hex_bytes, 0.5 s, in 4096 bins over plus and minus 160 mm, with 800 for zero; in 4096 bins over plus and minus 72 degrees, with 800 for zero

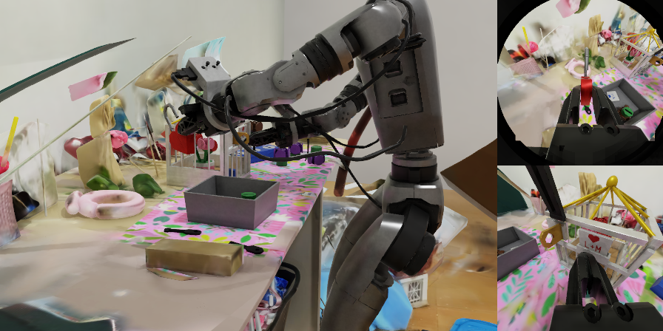R 0 275 1317, -95 21 -24, -24 0 97, 0. L -97 182 972, -61 42 67, 74 0 67, 16. Camera 368, 0 24 97, 100 0 0

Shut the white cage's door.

8007FF81B7F6800806FFF800800800800800800FFF
